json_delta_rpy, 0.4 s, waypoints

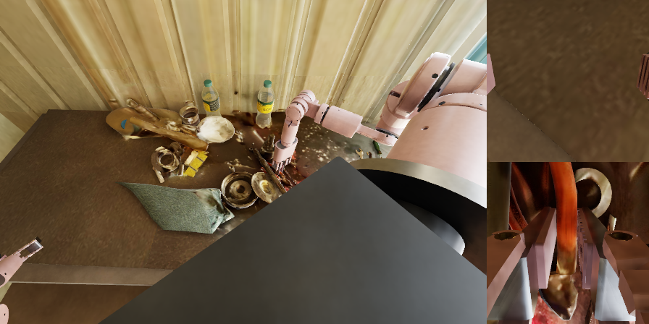R 370 -452 20, 1 1 -100, -2 -100 -1, 14. L 585 436 97, 76 -1 -65, 2 -100 4, 81. Base. Head -35 54. Camera 52 -36 791, 47 -33 -82, -58 -81 0

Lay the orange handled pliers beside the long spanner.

{"right": {"position": {"x": -5.5, "y": -9.4, "z": 0.5}, "rotation": {"roll": 0.1, "pitch": 0.1, "yaw": -6.4}, "grip": 0.00}, "left": {"position": {"x": 0.5, "y": -0.5, "z": 0.4}, "rotation": {"roll": 0.1, "pitch": -0.1, "yaw": -0.1}}, "head": {"pan": 0.2, "tilt": -0.1}}
